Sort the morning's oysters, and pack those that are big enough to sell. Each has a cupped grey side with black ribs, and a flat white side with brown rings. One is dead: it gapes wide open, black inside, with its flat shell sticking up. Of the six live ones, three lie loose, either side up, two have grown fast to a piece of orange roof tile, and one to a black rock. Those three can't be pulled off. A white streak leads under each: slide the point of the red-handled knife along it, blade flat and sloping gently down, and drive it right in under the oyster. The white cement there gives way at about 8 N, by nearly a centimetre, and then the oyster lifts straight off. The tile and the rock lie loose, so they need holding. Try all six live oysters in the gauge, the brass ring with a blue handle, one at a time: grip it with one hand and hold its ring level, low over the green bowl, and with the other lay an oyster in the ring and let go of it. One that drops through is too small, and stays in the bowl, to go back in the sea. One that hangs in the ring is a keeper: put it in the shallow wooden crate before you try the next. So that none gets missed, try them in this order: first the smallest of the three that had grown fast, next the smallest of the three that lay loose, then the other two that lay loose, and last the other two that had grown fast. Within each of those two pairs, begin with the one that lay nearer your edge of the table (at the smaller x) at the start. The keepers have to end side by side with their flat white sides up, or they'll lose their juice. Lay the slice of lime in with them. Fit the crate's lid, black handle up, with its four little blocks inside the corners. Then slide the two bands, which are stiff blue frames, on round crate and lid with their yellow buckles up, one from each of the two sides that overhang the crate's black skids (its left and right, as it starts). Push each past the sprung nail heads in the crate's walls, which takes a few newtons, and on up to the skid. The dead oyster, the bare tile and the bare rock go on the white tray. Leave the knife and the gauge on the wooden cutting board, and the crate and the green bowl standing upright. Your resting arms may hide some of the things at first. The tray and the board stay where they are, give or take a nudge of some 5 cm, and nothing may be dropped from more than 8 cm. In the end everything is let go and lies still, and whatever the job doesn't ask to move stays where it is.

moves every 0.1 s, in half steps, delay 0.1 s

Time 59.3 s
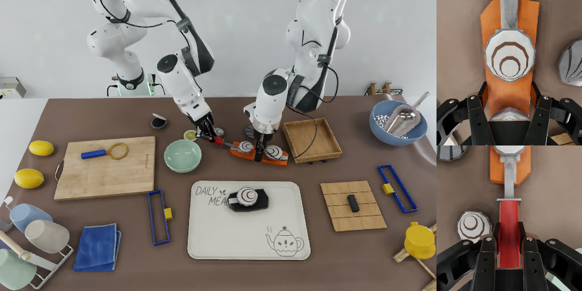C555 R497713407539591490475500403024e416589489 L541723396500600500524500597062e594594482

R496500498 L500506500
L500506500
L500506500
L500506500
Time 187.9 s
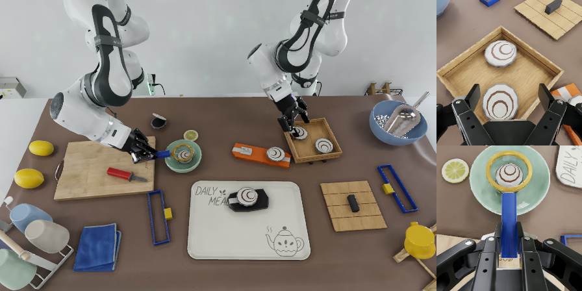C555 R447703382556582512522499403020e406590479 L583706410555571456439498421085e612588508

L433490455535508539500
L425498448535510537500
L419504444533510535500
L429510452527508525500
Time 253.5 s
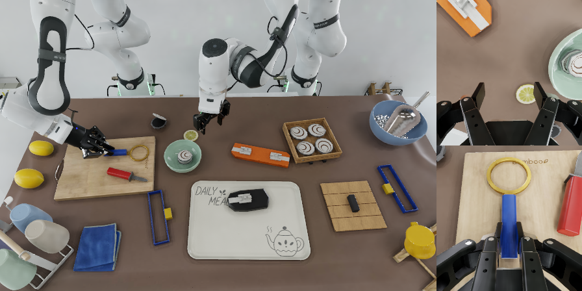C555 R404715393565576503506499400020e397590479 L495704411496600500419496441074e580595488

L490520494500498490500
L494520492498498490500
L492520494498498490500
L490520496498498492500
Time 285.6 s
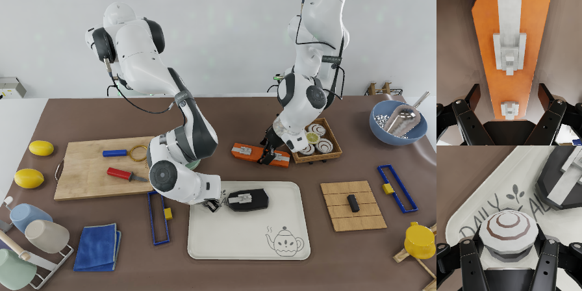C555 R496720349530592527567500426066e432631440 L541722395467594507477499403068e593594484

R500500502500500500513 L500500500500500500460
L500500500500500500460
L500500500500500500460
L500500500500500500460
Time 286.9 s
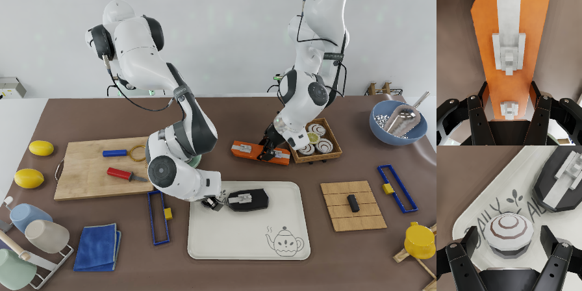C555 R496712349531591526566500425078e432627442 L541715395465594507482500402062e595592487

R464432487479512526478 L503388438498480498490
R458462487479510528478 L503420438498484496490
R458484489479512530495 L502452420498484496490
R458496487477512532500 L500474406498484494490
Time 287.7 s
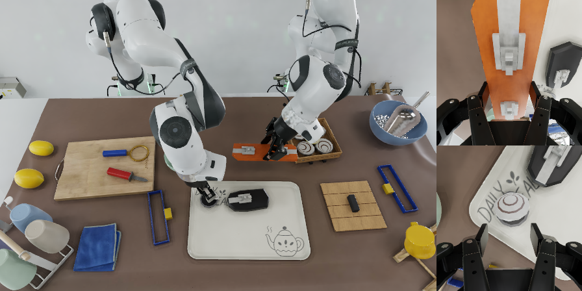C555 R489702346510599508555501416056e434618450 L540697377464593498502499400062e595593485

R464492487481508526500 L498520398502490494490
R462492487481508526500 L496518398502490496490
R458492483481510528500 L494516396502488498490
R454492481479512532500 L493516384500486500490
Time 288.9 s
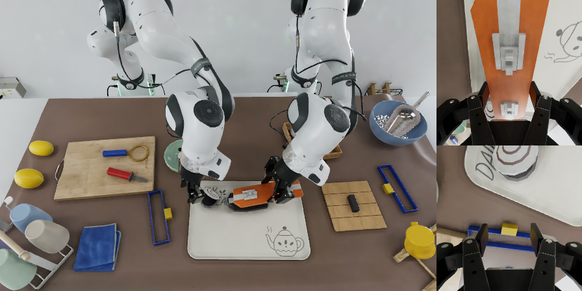C555 R475700342477597490539500408056e440616456 L539702342467594492520499402062e584610460

R455498473483512540500 L497544382502484502490
R455498473481514544500 L497556382502486502490
R465496469483512540500 L496554398502490502490
R467494465483514544500 L496564414500494502490
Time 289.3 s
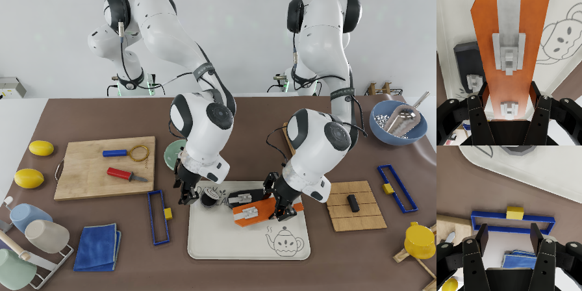C555 R469700342461591488532501405056e443618456 L539707329468594490527499404062e582619452

R467492463481514550500 L496568428
R477490463483510542500 L497552446
R475500461485506534500 L499542460
R471502459487504528500 L499532470
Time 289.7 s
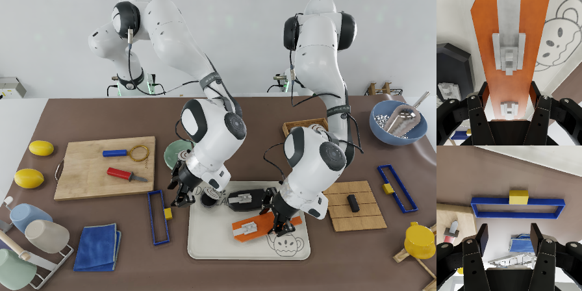C555 R464701340446583487524501403056e447624455 L538715323470595490528498404062e580627446

R467500463489502524500 L501524476500498506490
R473504467492500518500 L500520480500498506490
R485508472494498514500 L502520480500498506490
R491508476494496512500 L502520480
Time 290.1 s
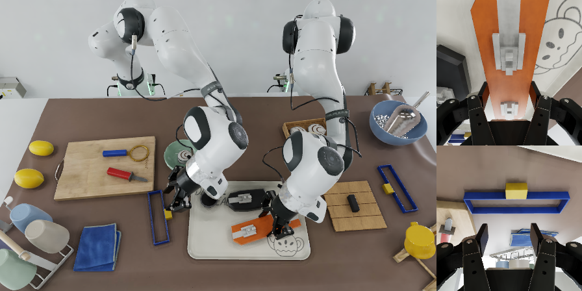C555 R460704338441580487522501402056e449628453 L538716323470595490528499404062e580629445

R495510474494496510500 L502522480
R495510474492496510500 L502522478
R497510474492496510500 L502522478
R499512474492494508500 L502524478
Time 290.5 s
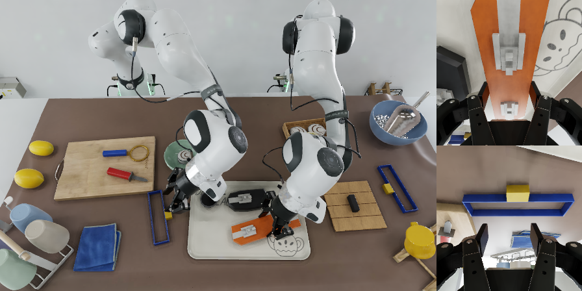C555 R460706338440579488521501402056e449629453 L538717323470595490528499404062e580630445

R499510474494494508500 L502522478498498506490
R499506476494494508500 L502520478498498506490
R499502476494494508500 L501518476498498506490
R499498476494494508500 L501516476498498506490
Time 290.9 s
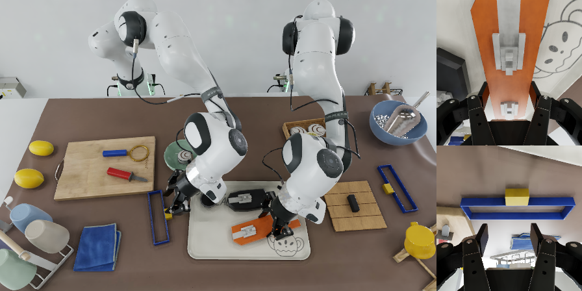C555 R459708338440579488521501402056e450629452 L538718323470595491528500404062e580630445

R499496476494494508500 L501514476498498506490
R499496476494494508500 L503514476498498506490
R499496476494494508500 L502514478
R500498480494496506500 L502510482
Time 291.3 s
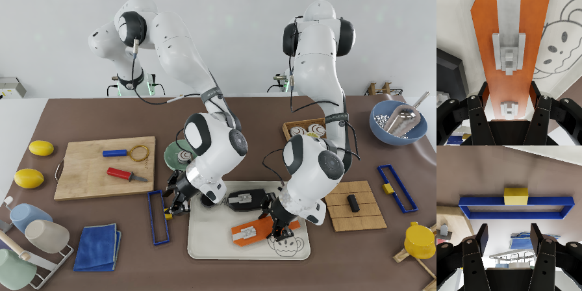C555 R459708337439578487522501403056e450630452 L538719322468594490529500404062e580631444

R502498484496498504500 L498506490
R502498490 L496500496
R502498494 L496496500
L498496504
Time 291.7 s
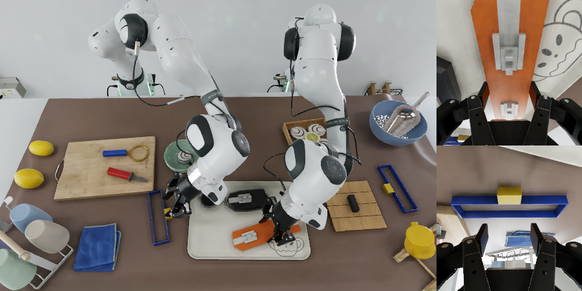C555 R460708335438577484524499403056e450631452 L538721320467594489530500405062e581634442

L500496504
R498498504 L502498506
R498498504 L502500506
R498498504 L502500506
R498498504 L502500506
R498498504 L502500506
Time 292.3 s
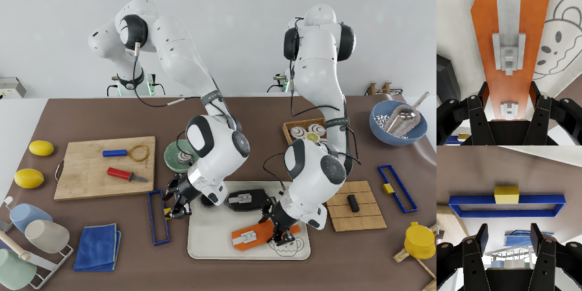C555 R459708335438577484524499403056e450632451 L538720320467594489530499405062e581634442

L502500506
L502500506
L502500506
L502500506
L502500506
L502498506
L504498504
L504498502
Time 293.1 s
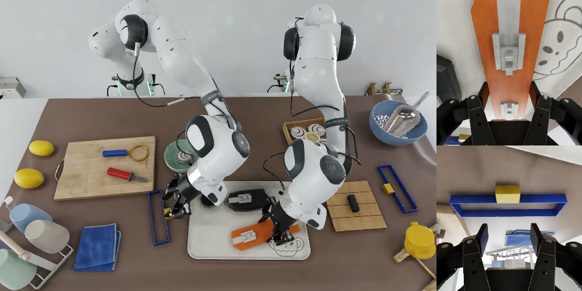C555 R459708335438576484523499403056e450632451 L538720320467594490529500404062e581633442

L504498502
hold
hold
hold
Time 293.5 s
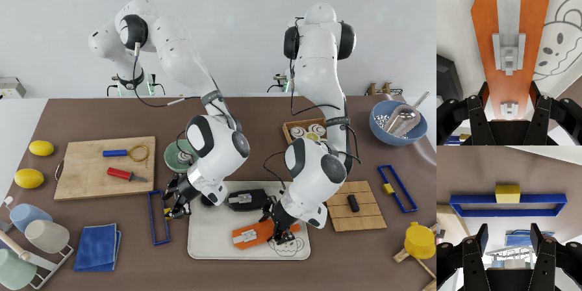C555 R459708335438576484523499403056e450632451 L538720320467594490529500404062e581633443

hold
hold
L500500498500500500518
L500500498500500500518
L500500498500500500518
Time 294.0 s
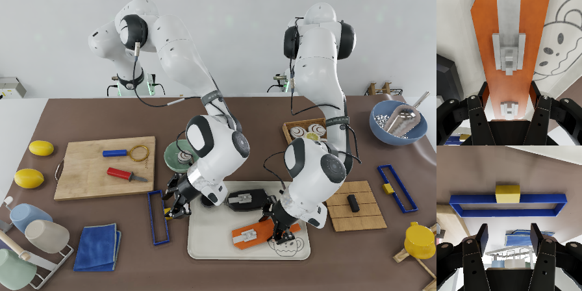C555 R459708335438576484523499403056e450632451 L538720321467594490529500404065e581633443

L498500498500500500513
L500504498
L500506498
L500506498
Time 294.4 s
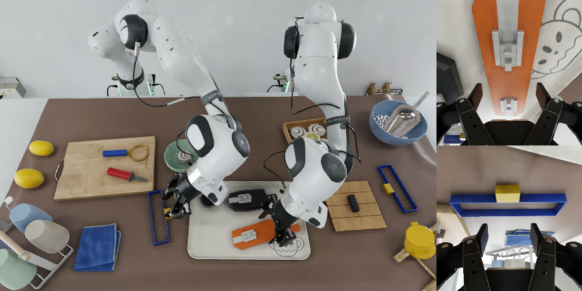C555 R459707335438577484523499403056e450632451 L538719320467594489529499404080e581632443

L500506498
L500506498
L500506498
L500506498
L500486498500502500500
L500464498500506498500
L520448504500516496466
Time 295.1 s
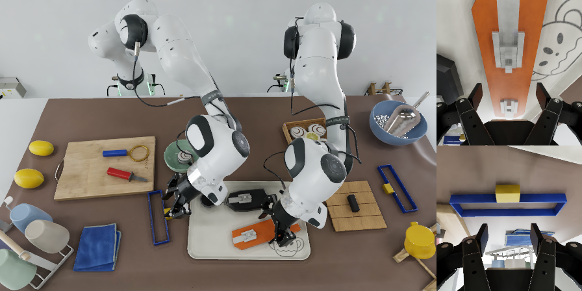C555 R459707335438577484523499403056e450632451 L538720320467594490529500404080e581632443

L542436513500526494466
L570442520500548490467
L589450526502564486484
L609460530500578482500
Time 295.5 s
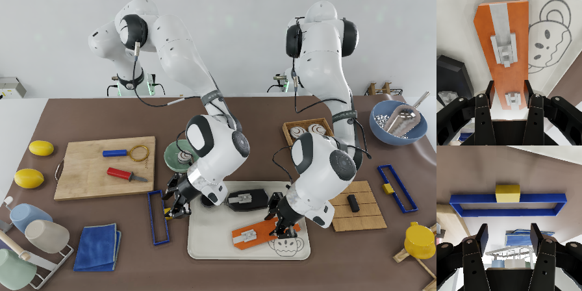C555 R459707335438577484523499403056e450632451 L543713322468595495513499401046e583631443

L617468531498584482500
L625472535496586482500
L631474541494588482500
L637472545494588482500
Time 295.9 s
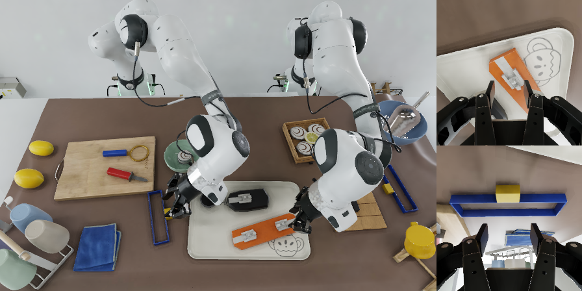C555 R459707335438576484523499403056e450632451 L563709327478597507465499406046e589629442

L639472553492588484500
L641474561492588484500
L641474567490590486500
L635476565488590488500
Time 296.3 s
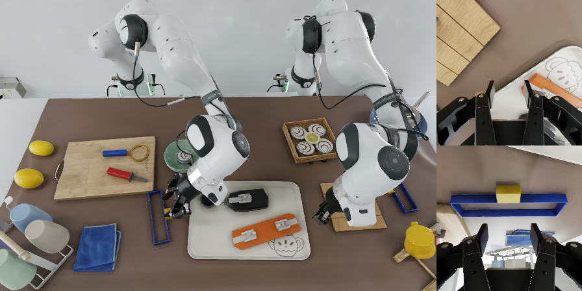C555 R459707335438576484523499403056e450632451 L585706332490599509427499432046e595623445

L629478563486588490500
L611482560484584492500
L595486556484582492500
L577490550486568494500
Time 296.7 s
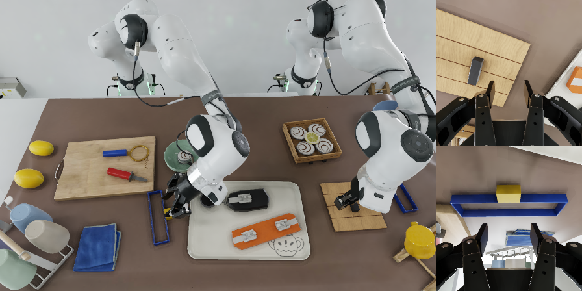C555 R459707335438577484523499403056e450631452 L604704338497600505405499470046e600614452

L567492545488556494500
L555502539492536496500
L549508533494522496500
L532514523496512496500
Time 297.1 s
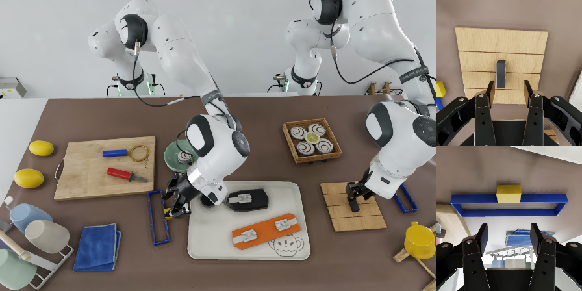C555 R459707335438577484523499403056e450631452 L614705343498600502400498491046e603608457

L516516514496508496500
L506508508496506496500
L500500506496506496500
L502494504496504496500
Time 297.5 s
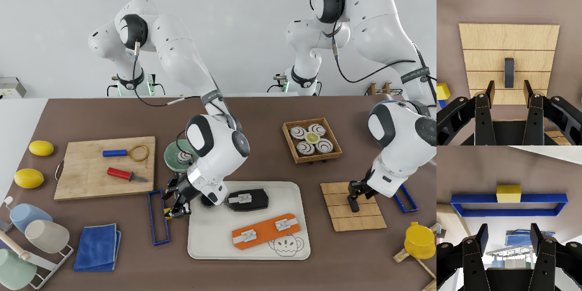C555 R459707335438577484523499403056e450631452 L616708344498600502400498492046e604608458

L502492502496504494500
L504492502496504494500
L504492502496504494500
L502492504
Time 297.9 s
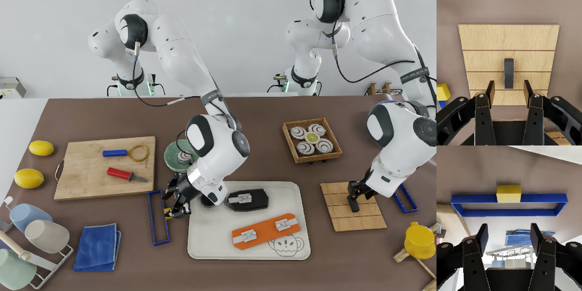C555 R459707335438577484523499403056e450631452 L616708344499600501400499493046e604608458

L502494506
L502496506
L502498504
hold
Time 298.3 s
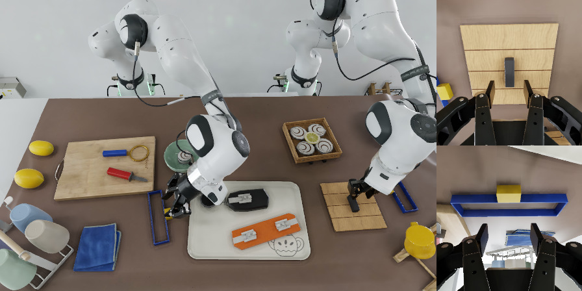C555 R459707335438577484523499403056e450631452 L616707344500600500400500495046e604606459

hold
hold
hold
hold
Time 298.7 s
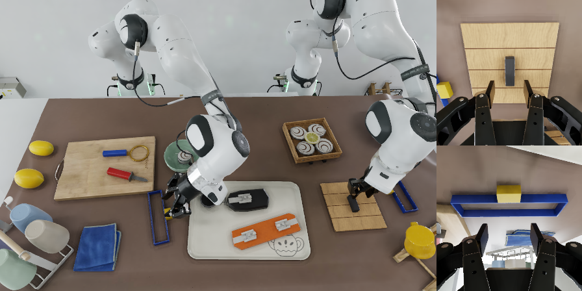C555 R459707335438577484523499403056e450631452 L616707345500600500400500494046e604606459

hold
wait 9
R500522500 L500522494
R500538500 L500538492
R500542500 L498544492
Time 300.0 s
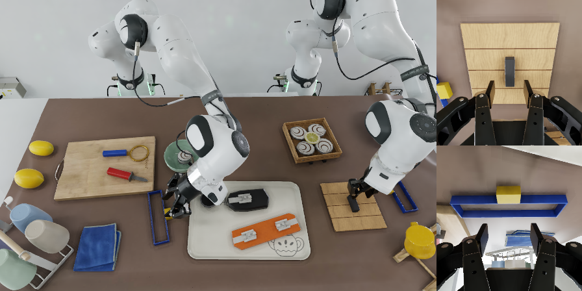C555 R459709335438577484524499403056e450632452 L616708344501600500400501494046e604607459

R502544498 L498546494
R504542498 L496540496
R506540496 L496532500
R506536496 L496524500
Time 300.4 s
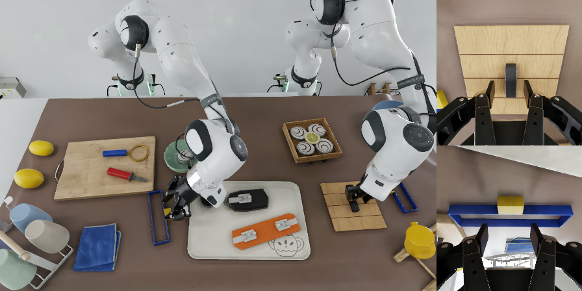C555 R459713336438577485525500403056e451632451 L617715343501600501400501494046e604609456

R504532496 L494520502
R504526496 L494516504
R504526496 L494516504
R504526496 L494518506
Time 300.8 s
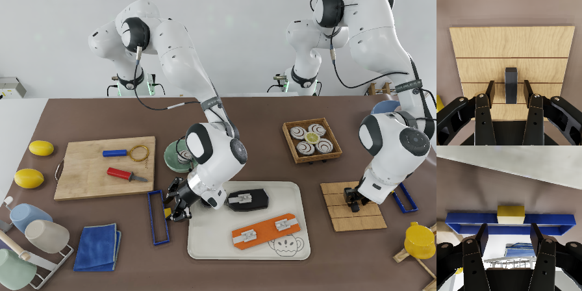C555 R459717336438577484525501403056e451634451 L617718343502600501400502494046e604610455

R504526496 L494516506
R504522494 L494512506
R504518494 L494506506
R504514494 L494502504
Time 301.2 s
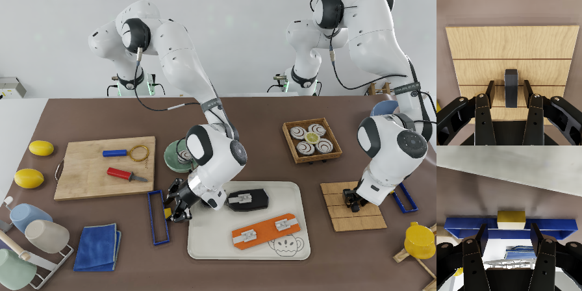C555 R459719336438577484525501403056e451634451 L617720343502600501400502494046e604611454

R504512494 L494500504
R504512494 L494500504
R504510494 L494500504
R502506492 L494500504
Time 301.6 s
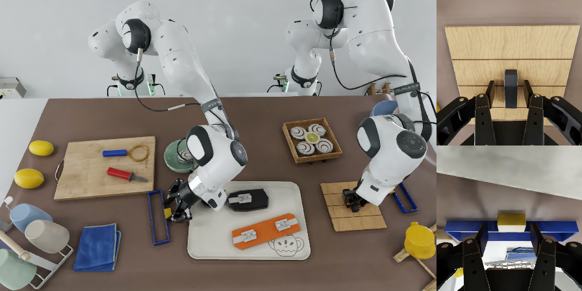C555 R459720336438577485524500403056e451635451 L616720343502600501400502494046e604611454

R502502492 L496498504
R502498492 L498496504
R502496494 L498496504
R502496496 L500496502
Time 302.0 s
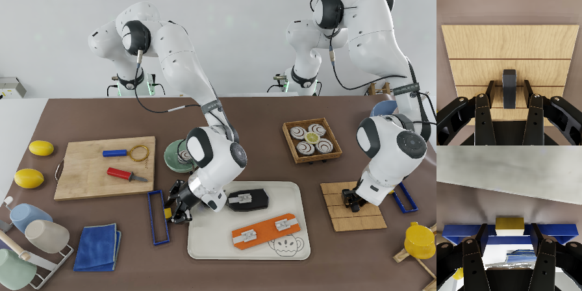C555 R459720335438577484523499403056e451635450 L616721343501600500400501493046e604611454

L500496502
L500496502
R496498504
R496498504
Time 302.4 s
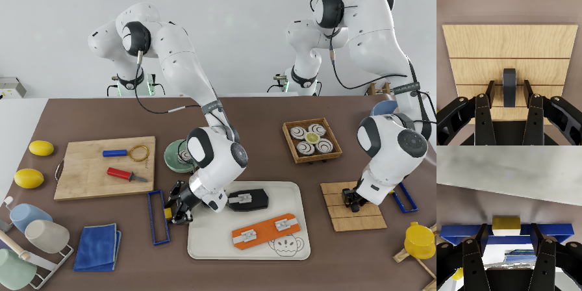C555 R460720335438577484524499403056e451636450 L616720343500600500400501493046e604610455

R496498504
R498498502
hold
hold
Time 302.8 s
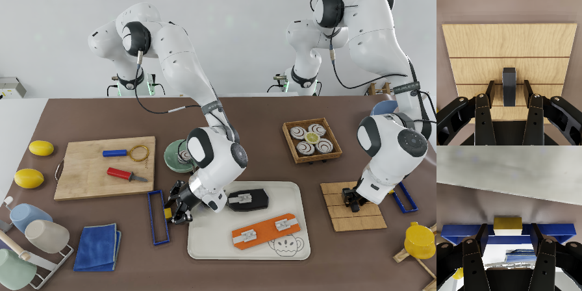C555 R459720335438577484523499403056e451636450 L616720344500600500400500494046e604610455

hold
R500498500500500500460 L500500500500500502460
R498498500500500500460 L500500500500500502460
R498498500500500500460 L500500500500500500460
R498498500500500500463 L500500500500500500472
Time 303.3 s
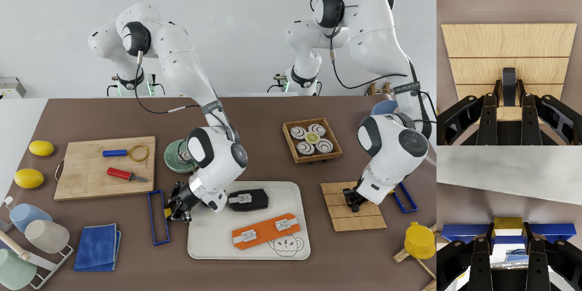C555 R459720335438577485523499403036e451636450 L616720344500600500400500494024e604610455

R498498500500500500467 L500500500500500500482
R498498500500500500467 L500500500500500500482
R500498500500500500467 L500500500500500500482
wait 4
R500476502500500498490 L500482502
R500452502500500494490 L498464502
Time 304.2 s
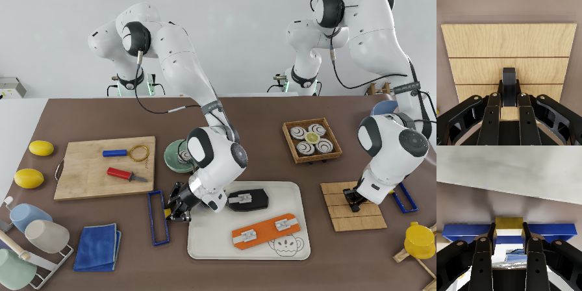C555 R459720335438577484523499403034e451636450 L616720344500600500400500494019e604610455

R510426508504500484490 L494450520
R518410516509498472490 L487442540500498500490
R521414524511498468490 L485446552
R531430535513500464490 L478452574502496498490
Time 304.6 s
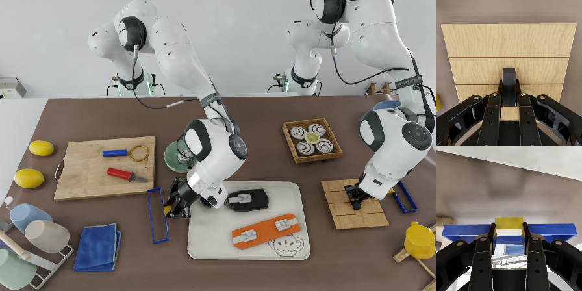C555 R461708334444581484523497403034e448630451 L615714345498600498400498494019e604606459

R537450545515500462490 L474458587504494496490
R543464551515500462490 L470460599504492494490
R533482545513498470490 L480470578502494494490
R537486549513498470490 L482472578502494492490
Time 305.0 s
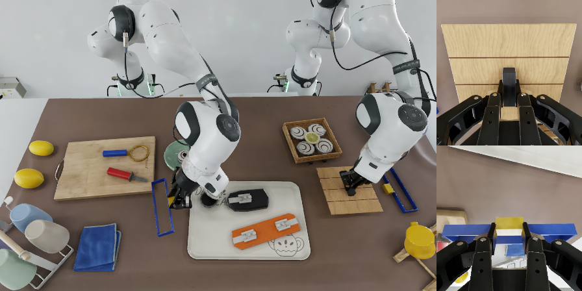C555 R466699337457589487523497403034e444622453 L610708357496600500400496493019e604600468

R545488553513500466490 L484474580500494492490
R555484555515500462490 L482474588500492490490
R541486545511498468490 L487478568498494490490
R547484547511498468490 L486476570498494492490
